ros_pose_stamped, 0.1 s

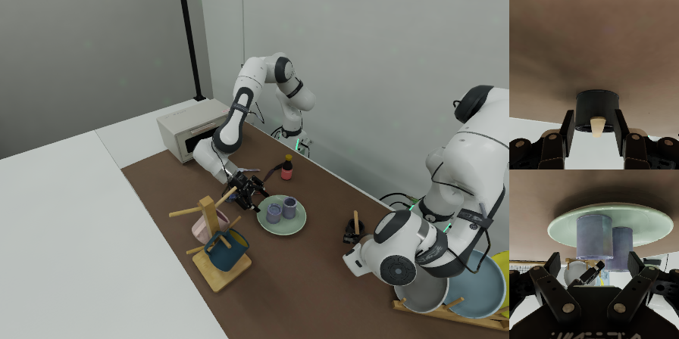R 571 -52 74, -32 77 -56, -92 -39 0, 84. L 401 275 48, -60 -38 -70, 55 -83 -2, 41. Camera 993 370 787, -49 -56 -66, -75 66 0
right_pose: {position: {x: 0.5710, y: -0.0516, z: 0.0743}, orientation: {x: -0.734, y: 0.489, z: 0.393, w: 0.259}}
right_gripper: {position: 0.0836}
left_pose: {position: {x: 0.4009, y: 0.2752, z: 0.0477}, orientation: {x: 0.882, y: 0.270, z: -0.372, w: 0.103}}
left_gripper: {position: 0.0413}

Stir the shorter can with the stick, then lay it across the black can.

right_pose: {position: {x: 0.5710, y: -0.0515, z: 0.0743}, orientation: {x: -0.734, y: 0.489, z: 0.393, w: 0.260}}
right_gripper: {position: 0.0838}
left_pose: {position: {x: 0.4033, y: 0.2729, z: 0.0460}, orientation: {x: 0.885, y: 0.268, z: -0.366, w: 0.109}}
left_gripper: {position: 0.0417}
